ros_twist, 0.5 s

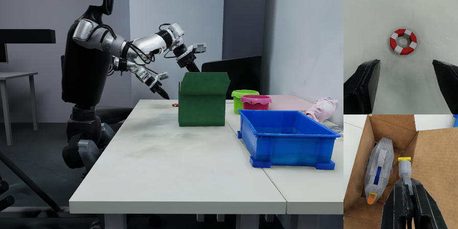R 377 -31 179, 57 5 -82, 31 -94 16, 5. L 247 369 47, 72 12 -69, 16 -99 0, 60. Camera 307 -1138 272, -2 98 -20, 100 2 0

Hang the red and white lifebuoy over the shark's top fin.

right_twist: {linear: {x: 0.000, y: 0.001, z: 0.001}, angular: {x: 0.00, y: 0.00, z: -0.01}}
right_gripper: {position: 0.000}
left_twist: {linear: {x: 0.000, y: 0.000, z: 0.000}, angular: {x: 0.00, y: 0.00, z: 0.00}}
left_gripper: {position: 0.060}
